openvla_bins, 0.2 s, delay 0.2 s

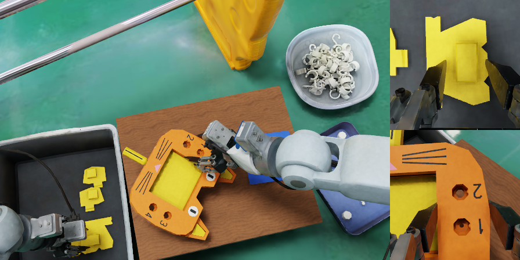R -4 39 1000, -65 -4 76, 45 -82 34, 55. L -275 274 1124, 37 27 89, 18 92 -35, 43. Camera 1193, 0 -35 -94

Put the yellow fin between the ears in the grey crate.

123 123 124 136 114 105 101 128 128 128 128 128 128 110
